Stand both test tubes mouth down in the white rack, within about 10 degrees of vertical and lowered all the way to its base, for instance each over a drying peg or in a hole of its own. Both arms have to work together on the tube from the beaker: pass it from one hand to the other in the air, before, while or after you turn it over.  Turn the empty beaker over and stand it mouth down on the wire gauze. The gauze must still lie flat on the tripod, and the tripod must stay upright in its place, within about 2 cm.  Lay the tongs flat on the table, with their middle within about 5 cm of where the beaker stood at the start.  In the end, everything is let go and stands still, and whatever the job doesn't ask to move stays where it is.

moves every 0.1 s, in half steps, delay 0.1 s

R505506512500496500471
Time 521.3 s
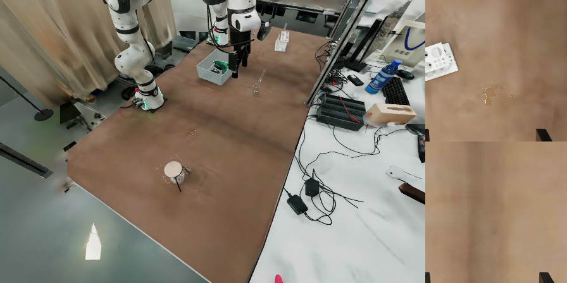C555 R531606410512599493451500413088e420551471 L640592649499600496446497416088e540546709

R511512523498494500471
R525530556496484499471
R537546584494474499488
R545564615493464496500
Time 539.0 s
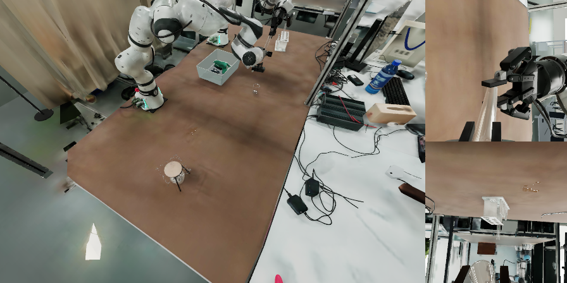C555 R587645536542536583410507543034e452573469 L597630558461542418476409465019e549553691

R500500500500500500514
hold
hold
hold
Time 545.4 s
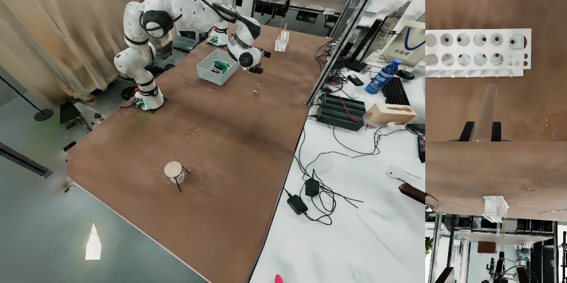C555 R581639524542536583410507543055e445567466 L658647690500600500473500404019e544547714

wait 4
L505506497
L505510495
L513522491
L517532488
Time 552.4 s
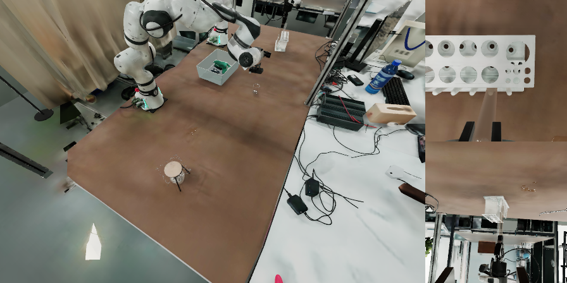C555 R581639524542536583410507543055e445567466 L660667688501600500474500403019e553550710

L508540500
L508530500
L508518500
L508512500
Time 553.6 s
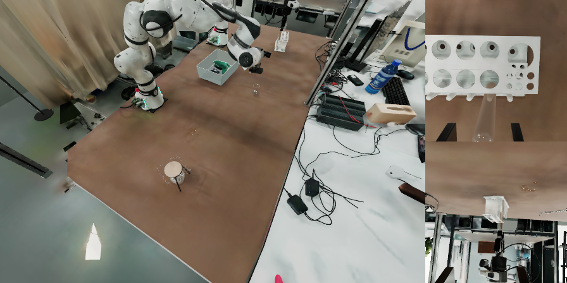C555 R581639524542536583410507543055e445567466 L660672688500600500475500403050e555551709

L508508500
L508506500
L509504498
L507502498
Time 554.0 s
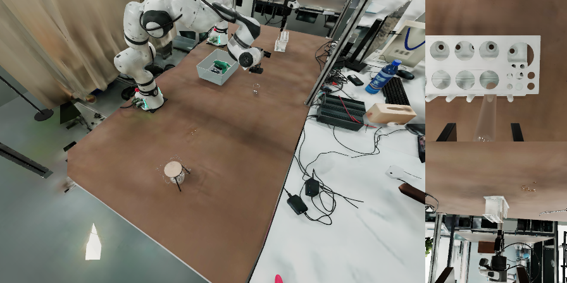C555 R581639524542536583410507543055e445567466 L660673688500600499473499404050e556551709

L504500499
hold
hold
L500496500
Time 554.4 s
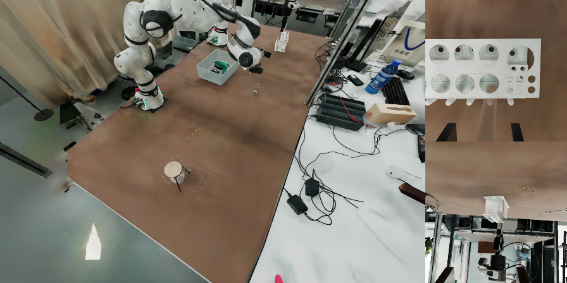C555 R581639524543536583410507543055e445567466 L661673688500600500473500404050e557552709

L500496500
hold
hold
hold
L496498501
L496498501
L496498501
L496498501
L496498501
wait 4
R499504498497498495534 L500490500
R499506496495494488534 L500482500
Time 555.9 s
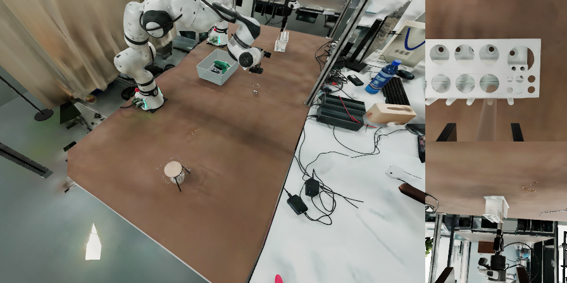C555 R581639524543536583410507543055e445567466 L661673688499600500473499404050e557552709

R496516491486488472534 L496464501
R495524486480482458521 L491446502
R494536482473474442507 L471436507
R495544480470470433500 L453432513
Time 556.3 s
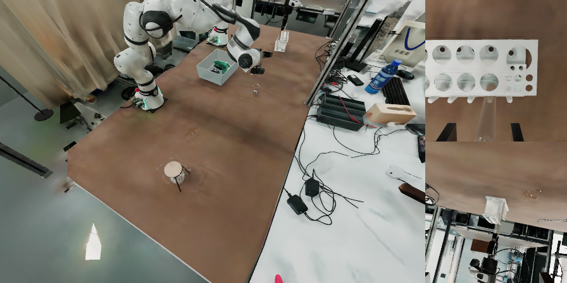C555 R580641522543536583410524537088e445567465 L661669687499600499473499404050e555551709

R495550478469468426500 L440438516
R495552480468466424500 L431448520
R495554480466464421500 L437464521
R492554482466464421500 L448478520
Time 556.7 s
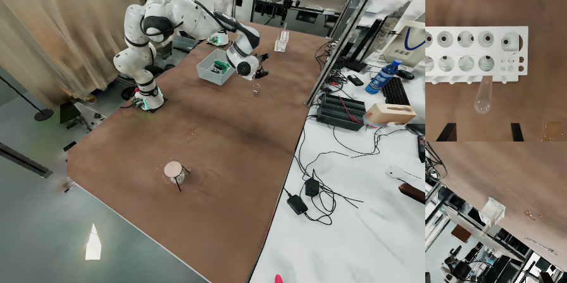C555 R579648518545534583423561516088e446570462 L656660688498600498473497404050e548548712

R492556482464464421500 L463490517505500497500
R492558482464464421500 L475498516507500498500
R492560482464466421500 L484502515507500498500
R492562482464466421500 L488504514507500498500
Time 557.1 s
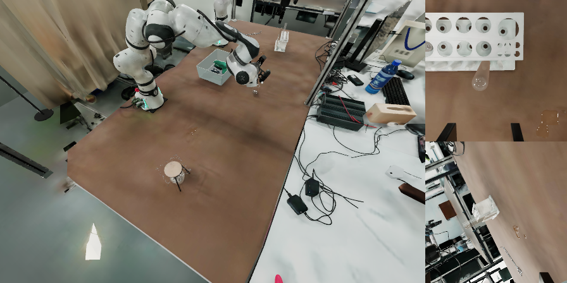C555 R578657515545532583454588491088e448574458 L651658688498600497473496404050e543547714

R495564480464466421500 L490502514507500498500
R495566480464466421500 L490502514507500498500
R497570479465468419500 L491502512507500498500
R499570479465470419500 L491502512507500498500
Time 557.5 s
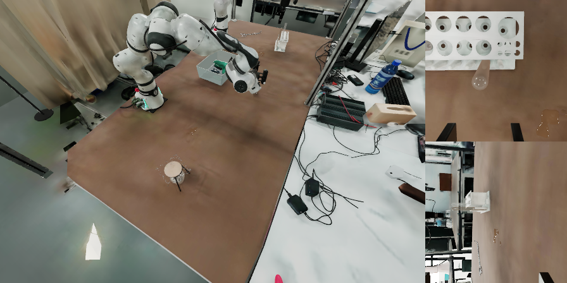C555 R576667511545530584496595468088e450579453 L651658689498600497473496404050e543546714

R501574478465470419500 L491502512507500498500
R503578478463472418500 L491502512507500498500
R505582479463472418500 L491502512507500498500
R505584479463474416500 L491500510505498497500
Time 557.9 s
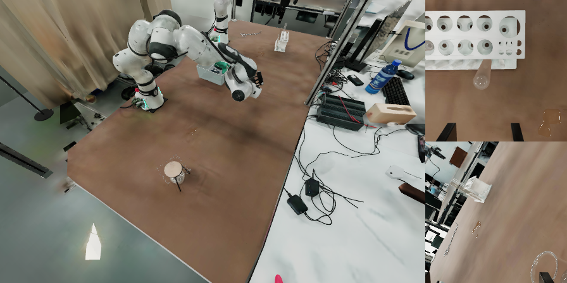C555 R574677508545528585540579453088e451585448 L651658689498600498472497404050e543546714

R505586479463474416500 L493498504
R506588477463474416500 L496496501
R505586479466476423500
R507584479467478428500
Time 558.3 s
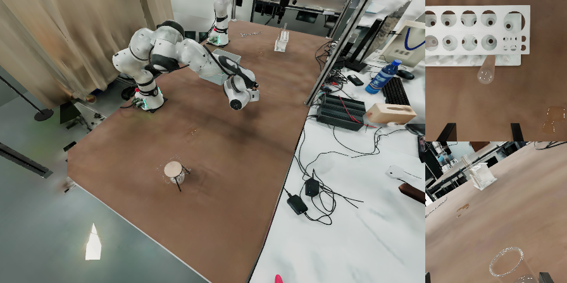C555 R573689504545525585574543448088e453594443 L650658690498600499473499404050e542546714

R508574484472482437500
R507564487476486447500
R508548492483488463500
R507536496488492472500
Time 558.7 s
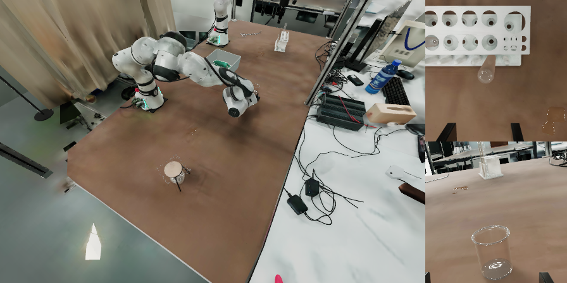C555 R573699501546523586586510451088e454602439 L650658690499600500473499404050e542546714

R506522500492494483500
R506516501494496490500
R503512503497496495500
R501512502
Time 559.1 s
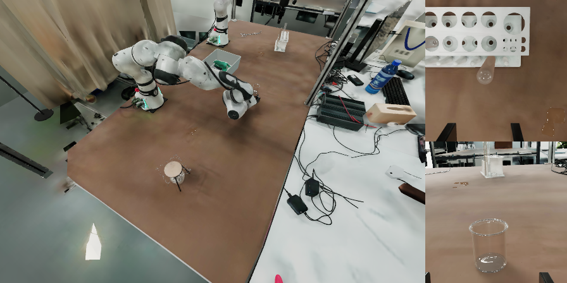C555 R573701501547522586588501452088e454605438 L650658690499600500473499404050e541546714

R501514502
R500514502
R500514502
R500514502
R500514502
R500514502
R501512502
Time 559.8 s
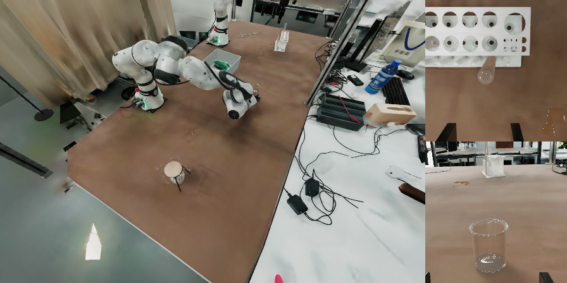C555 R573701501546522586588500453088e454605438 L650658690499600500473499404050e542546714

R502510500
R502506500
hold
hold
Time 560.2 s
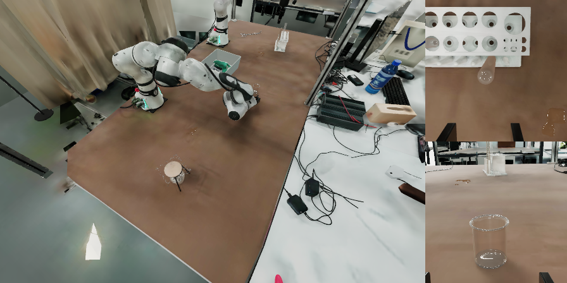C555 R574703501546522586588500453088e455607438 L650658690499600500473499404050e542546714

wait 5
R502502507
R506504516
R517510537
R529518559
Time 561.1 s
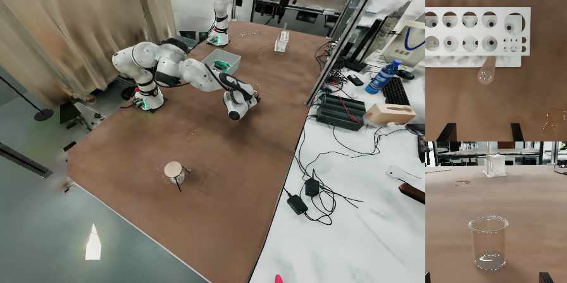C555 R574702501546521586588500453088e455608438 L650658690499600500473499404050e542546714

R541526576
R549532584
R550530579
R549528568
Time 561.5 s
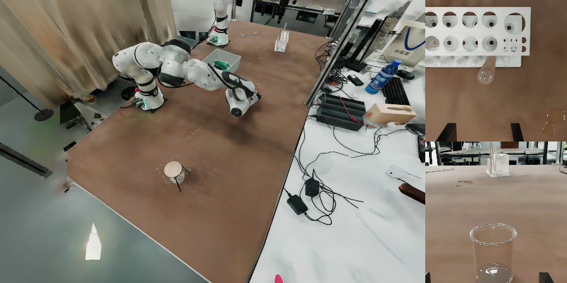C555 R577704511544522587589499455088e458611441 L650658690499600500473499404050e542546714

R543522552
R538518538501504504500
R531514526501506504500
R524510518501506504500
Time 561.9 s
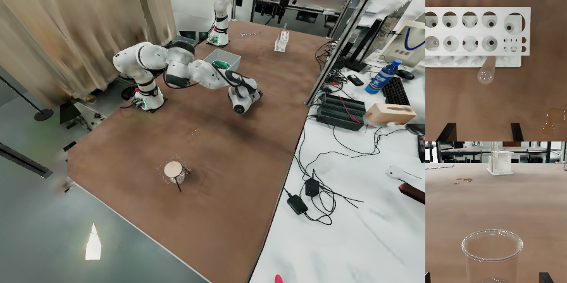C555 R582707520544522587589498455088e462615446 L650658690499600500473499404050e542546714

R519508513501504504500
R515506508503504505500
R513504507503504505500
R511504507501504504500
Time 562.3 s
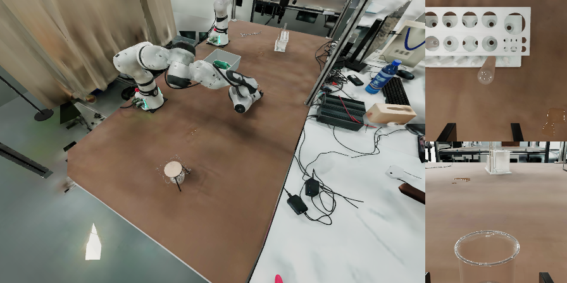C555 R583708521545522587589498455088e463616448 L650658690499600500473499404050e542546714

R510504509501504504500
R510504509501504504500
R510504509501504504500
R510504509501504504500
R510504509501504504500
R509504506
R507504506
R504504501
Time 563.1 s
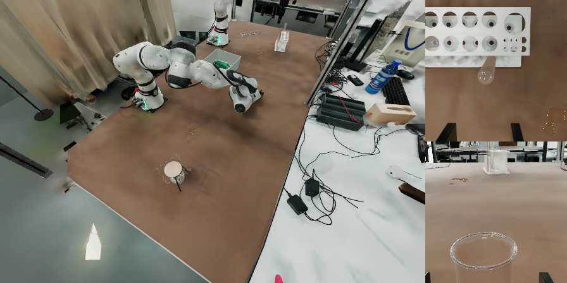C555 R584708522545522586589499454088e464617448 L650658690499600500473499404050e542546714

R502504499
R501504496
R501504496
hold
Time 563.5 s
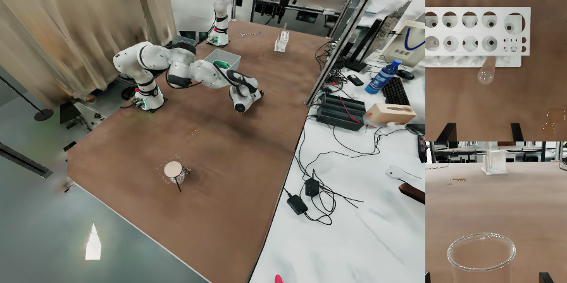C555 R585708522546522586588500453088e464617449 L650658690499600500473499404050e542546714

hold
hold
hold
R498500501500498500460
R498500501500498500460
